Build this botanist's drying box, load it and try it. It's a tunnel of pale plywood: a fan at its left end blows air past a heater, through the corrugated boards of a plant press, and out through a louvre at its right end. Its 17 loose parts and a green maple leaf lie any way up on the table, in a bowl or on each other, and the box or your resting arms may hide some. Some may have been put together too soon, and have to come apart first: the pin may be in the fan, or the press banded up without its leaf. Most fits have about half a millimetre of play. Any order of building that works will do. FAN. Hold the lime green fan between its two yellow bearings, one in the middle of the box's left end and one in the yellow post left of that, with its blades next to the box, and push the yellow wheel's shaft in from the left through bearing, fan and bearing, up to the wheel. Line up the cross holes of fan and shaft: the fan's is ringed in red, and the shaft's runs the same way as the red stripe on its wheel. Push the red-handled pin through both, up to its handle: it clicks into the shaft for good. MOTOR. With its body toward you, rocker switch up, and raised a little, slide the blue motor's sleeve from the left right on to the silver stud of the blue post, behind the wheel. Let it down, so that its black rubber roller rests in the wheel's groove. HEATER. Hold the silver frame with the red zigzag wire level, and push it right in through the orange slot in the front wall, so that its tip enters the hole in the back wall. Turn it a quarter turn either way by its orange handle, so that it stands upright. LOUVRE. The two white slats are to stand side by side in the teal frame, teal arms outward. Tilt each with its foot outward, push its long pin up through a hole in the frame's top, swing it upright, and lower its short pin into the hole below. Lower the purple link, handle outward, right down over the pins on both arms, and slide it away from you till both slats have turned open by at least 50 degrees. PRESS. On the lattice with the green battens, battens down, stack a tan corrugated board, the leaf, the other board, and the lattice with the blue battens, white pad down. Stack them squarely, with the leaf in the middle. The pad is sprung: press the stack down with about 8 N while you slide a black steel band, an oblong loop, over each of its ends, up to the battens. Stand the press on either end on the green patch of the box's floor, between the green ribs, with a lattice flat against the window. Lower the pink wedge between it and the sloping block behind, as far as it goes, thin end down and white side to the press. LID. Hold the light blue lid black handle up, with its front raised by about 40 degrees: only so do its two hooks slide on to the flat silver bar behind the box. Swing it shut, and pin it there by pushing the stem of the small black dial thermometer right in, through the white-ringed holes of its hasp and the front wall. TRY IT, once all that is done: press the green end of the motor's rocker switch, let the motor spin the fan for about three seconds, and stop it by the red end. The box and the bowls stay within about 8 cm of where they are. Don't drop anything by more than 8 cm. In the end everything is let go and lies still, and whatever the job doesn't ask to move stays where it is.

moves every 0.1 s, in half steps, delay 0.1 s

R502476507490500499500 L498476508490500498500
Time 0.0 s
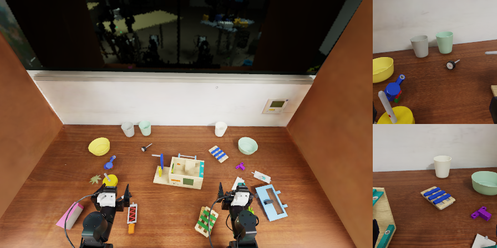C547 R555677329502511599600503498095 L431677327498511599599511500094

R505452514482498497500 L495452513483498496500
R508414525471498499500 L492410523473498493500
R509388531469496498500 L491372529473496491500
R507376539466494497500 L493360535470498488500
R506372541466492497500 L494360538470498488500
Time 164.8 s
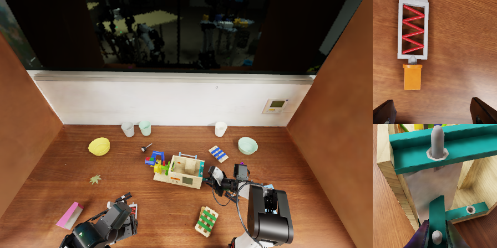C547 R530705344422550538543500590012 L449698292517592535594474523062

R505516497496502493490
R505516497496502493490
R507514498496502493490
R504512499498502493490
R504508499
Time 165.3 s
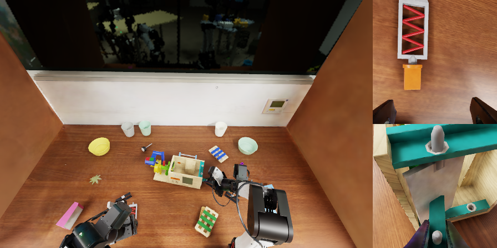C547 R530706344423551537544500590012 L449698292517592535594474523062

R504506501
R502506500
R502506500
R504504501
R504504499
R502504500
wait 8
R502502499499500498530
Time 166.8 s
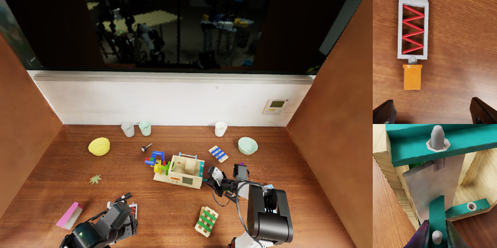C547 R530706344423552537544500590012 L449698292517592535594474523063

R502502499499500498530
R500496500500498502520
R493486502504496507500
R491484502504496509500
R491484502504496509500
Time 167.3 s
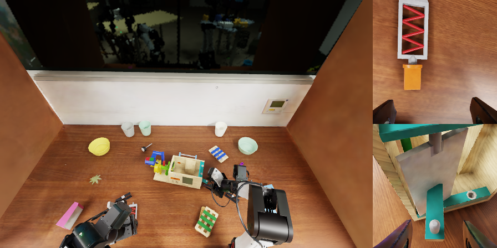C547 R532708344427557538545499589040 L449698292517592535594474523063

R493486502504496509500
R495488503502498507500
R499492506
R500494506
R502496507
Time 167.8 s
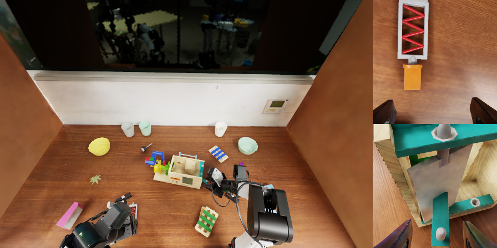C547 R530707343424553536543501590040 L449698292517592535594474523063

R502498507
R502498507
R503498505
R501498504
hold
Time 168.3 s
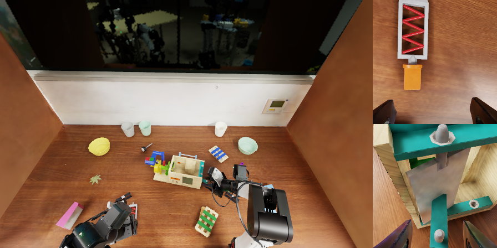C547 R530707343424553537543500590040 L449698292517592535594474523063

hold
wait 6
R517478506507500498500 L497514503498502508500
R532454510513500497500 L492528506498504516500
R547448504513504499500 L485548511495508528500
R553446495514508502500 L478558515496508538500
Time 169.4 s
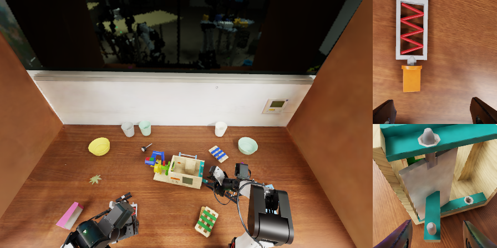C547 R533704344424554537545502589040 L450701293515593533595477522063

R548468481504516507500 L476554514496508538500
R543486476495524513500 L474546514499506535500
R538500471485530517500 L478524513504504524500
R536510466478536523500 L483508510504502516500
R536508472476542523500 L487498509506500508500
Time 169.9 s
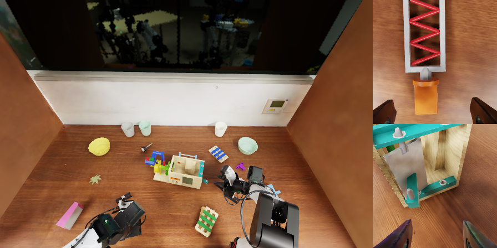C547 R546700343430551550561506579040 L447710294498596528599497517063

R538506475475544525500 L492498508505500505500
R539508477473546524500 L492498506505500503500
R541512477471546524500 L492498506505498503500
R541512477471546524500 L495498505
R542510480473548524500 L495498503
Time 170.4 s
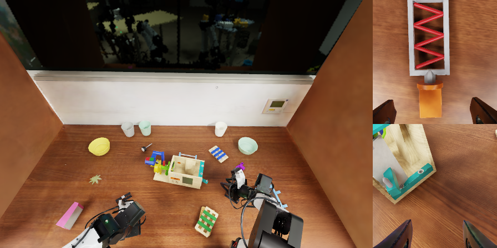C547 R554700341439550562578522559040 L446710295497596529599499516063

R544510480474548522500
R542512480473548524500
R544514480474548522500
R544514480474548522500
R544514480474548522500
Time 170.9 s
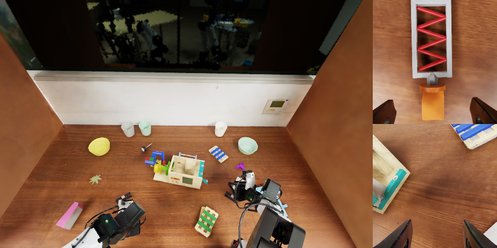C547 R565700340454553572588541526040 L446710295495595530599499517063

R546514481476548523500
R551506486478550521500
R557496494480550520500
R559492495481550518500
R563490497481550518500
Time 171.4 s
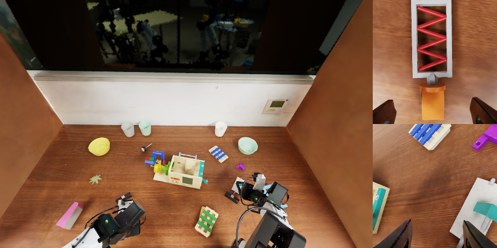C547 R575700339470557576584553493040 L446710295495595530599499517063

R560496493479548517500
R553504487479548517500
R540514481479542517500
R532518481480536515500
R522512485485526509500
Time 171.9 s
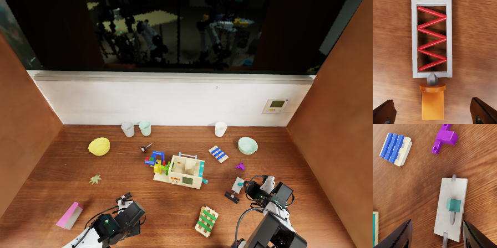C547 R583702338482565574571560465040 L446710295495595530599499517063

R515512491490516506500
R507514496493508502500
R502518499493504502500
R498520500492502500500
R498518501494500500500
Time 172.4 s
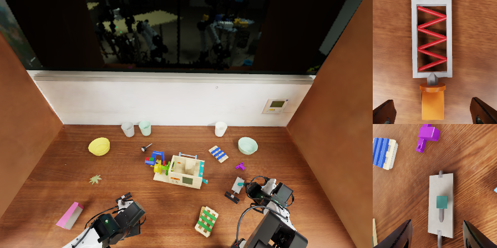C547 R584704337484567572567561458040 L446710295495595530599499517063

R498514501
R498510501
R498504501
R496504499
R496504499
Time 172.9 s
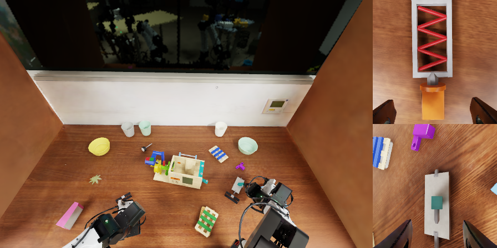C547 R584706337484568571566561456040 L446710295495595530599499517063

R496504499
R498504500
R499504498
R499504498
R499502498
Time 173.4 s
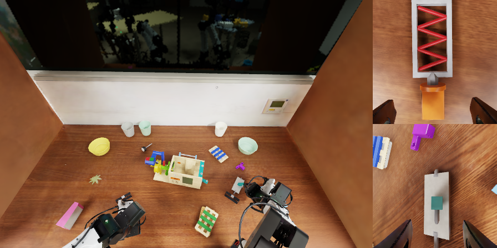C547 R584706337484569571566561456040 L446710295495595530599499517063

R499502498
R499502498
hold
R499502498
R497502497
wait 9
R499506504498500501500
R496510507
R496510507
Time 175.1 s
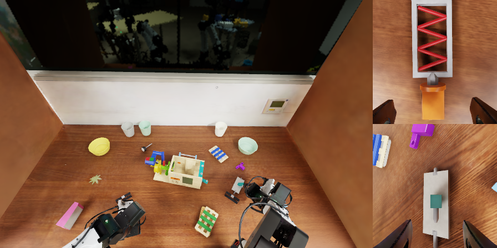C547 R584707337484569571567560457040 L446710295495595530599499517063

R499514510
R499516510
R497520512497502505500
R499516506497502505500
R500514508497504505500
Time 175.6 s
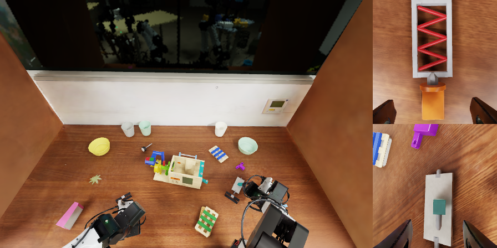C547 R583708339483569570568560458040 L446710295496595530599499517063

R501510511
R502510509
R503508505
R503506503
R503504505
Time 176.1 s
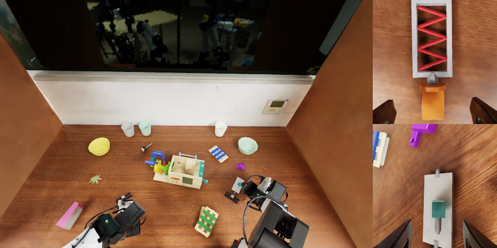C547 R582710340482569570567560457040 L446710295496595530599499517063

R503504505
R503504503
R503500503
R503498503
R503496503
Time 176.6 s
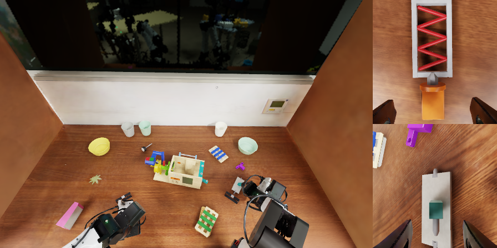C547 R582711340482570569566561456040 L446710295496595530599499517063

R503496503
R503496503
R503496503
R501496502
R503496503
R503496503
R503496503
R501498502
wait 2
R499506506 L499512496
R498512510 L500524492498498501500
R494512507 L499522496
R494514507 L502518499
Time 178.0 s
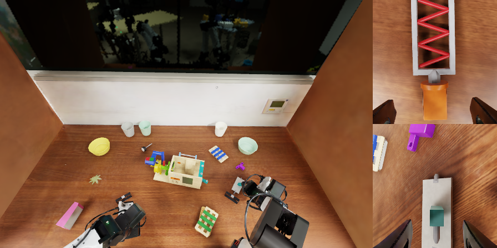C547 R583711342483569570567561457040 L446712294495596529599500516063

R496512509 L500518498
R496514509 L501520496
R496510509 L500520498
R498506508 L500516500
R498508508 L500514500500498498500
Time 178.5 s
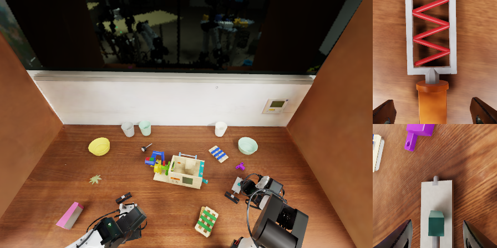C547 R582713344483569570567561457040 L446717293496596529599499516063

R498510508 L501514502
R496510507 L504514501
R495506503 L502508500
R498502501 L502504500
L501502502
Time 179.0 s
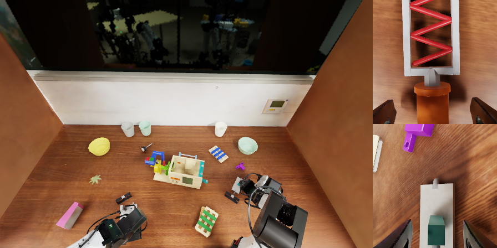C547 R582714345483569570566561456040 L446718293496596529599499516063

L501502502
L501502502
L501502502
hold
R500502500500498500466 L500500502502500500460
R500502500500498500466 L500500502502500500460
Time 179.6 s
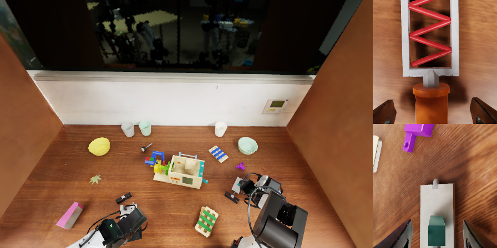C547 R582714345483570570566561456021 L446719293496596529599499517042

R498502500500498500485 L500500502502500500471
R498500500500498500495 L500498502502500500489
R498500500500498500495 L500498502502500500490
R498500500500498500495 L500498502502500500491
L500498502502500500491
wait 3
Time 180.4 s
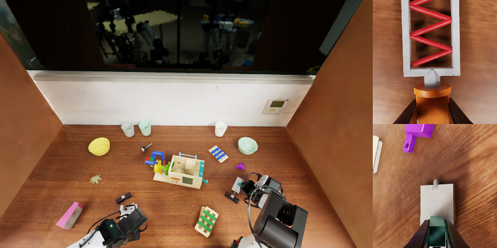C547 R582714345483569570566561456012 L447719293497596529599498517022

hold
R501474502504500499490 L509478513502500499490
R503448505507498498490 L519458523
R506422500509492496490 L539442535505504495490
R514400502514486493490 L556434545508508494490
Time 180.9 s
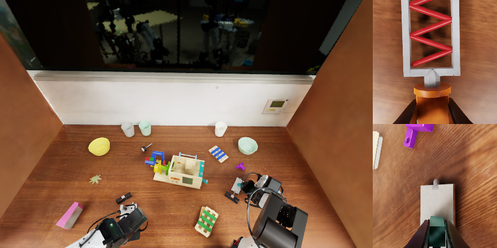C547 R581712344480571568566561455012 L447717293496596529599499517022

R517400498515478491490 L570446543509514496490
R517410490515472489490 L578456543509520498490
R513426489515470489490 L574464542509518496490
R513444483515466491490 L578466543511520497490
R515456475512464493490 L586468545511524497490
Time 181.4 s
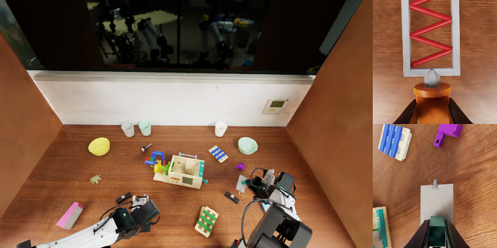C547 R582697340469571564571561466012 L461710301500595532600499505022

R516468471510464494490 L588472543511526499490
R519476466512460493490 L588472543511526499490
R521476460515458491490 L588472543513528499490
R523476465519460488490 L583472540511526499490
R525486457520456485490 L577474538510524501490
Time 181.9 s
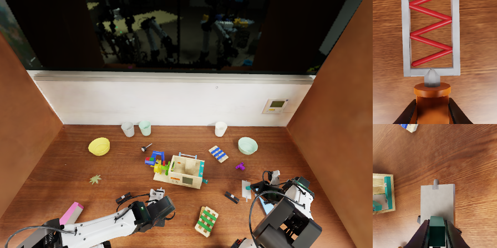C547 R585692330454570554575563482012 L477707307505593536599499489022

R529498443516450486490 L574474535510522501490
R530518438516446486490 L556484533504516499490
R532532438517442482490 L540494531500508498490
R522550446515440483490 L525496523
R516558453512442485490 L520492518
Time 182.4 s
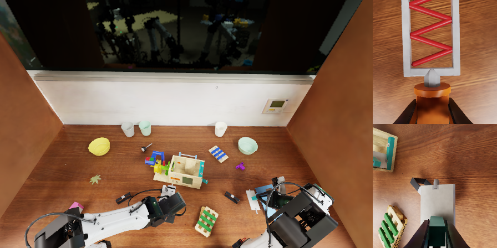C547 R589694320441568543577564505012 L484707311506593537598502481022

R508544467509456488490 L519486515501502494490
R506540475506466491490 L519484515502502492490
R509536482504474491490 L519484515502502492490
R506534485501482494490 L517486515501502494490
R498530485498488500490 L514488510
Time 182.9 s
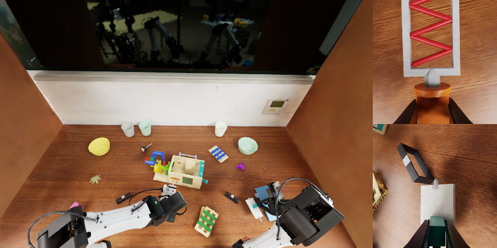C547 R590704315435570530576558529012 L485707312507592538598501481022

R491524485497494503490 L511494507
R487522484495498505490 L506500501
R484520483494500507490
R478518482494500509490
R474520479493500511490
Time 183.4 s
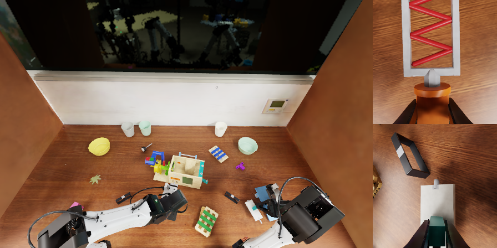C547 R590706314433569527574559531012 L487706313508592538598500480022

R474520479491500510490
R478518482491502510490
R483514485494502507490
R485512486494502507490
R487510486495502505490
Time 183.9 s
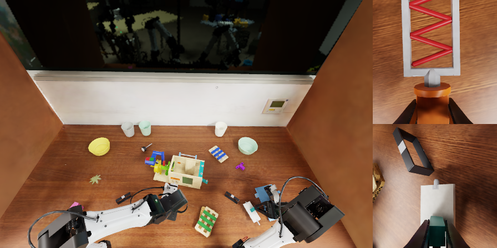C547 R588708313431568526573562531012 L487706313508592538598499480022

R487510486495502505490
R485510488495502505490
R490506489495502505490
R496504493
R499502496
